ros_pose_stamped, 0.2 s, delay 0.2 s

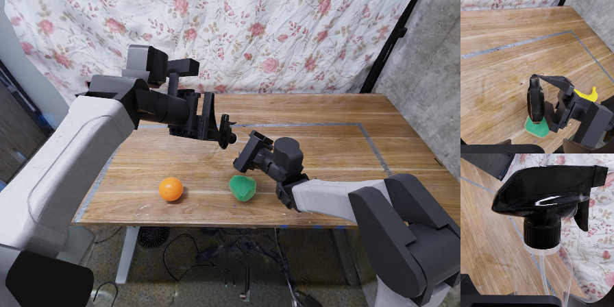R 518 -24 139, 77 63 -9, 50 -51 70, 56. L 419 85 267, 54 -58 -61, -51 -80 31, 66. Camera 19 23 632, 68 1 -73, 0 -100 -1
right_pose: {position: {x: 0.5179, y: -0.0243, z: 0.1388}, orientation: {x: 0.550, y: 0.494, z: 0.673, w: 0.029}}
right_gripper: {position: 0.0564}
left_pose: {position: {x: 0.4186, y: 0.0850, z: 0.2666}, orientation: {x: 0.878, y: -0.189, z: 0.360, w: 0.252}}
left_gripper: {position: 0.0660}

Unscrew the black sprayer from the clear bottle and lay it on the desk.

right_pose: {position: {x: 0.5323, y: -0.0365, z: 0.1333}, orientation: {x: 0.503, y: 0.522, z: 0.686, w: 0.064}}
right_gripper: {position: 0.0349}
left_pose: {position: {x: 0.4348, y: 0.0715, z: 0.2434}, orientation: {x: 0.882, y: -0.181, z: 0.354, w: 0.252}}
left_gripper: {position: 0.0649}
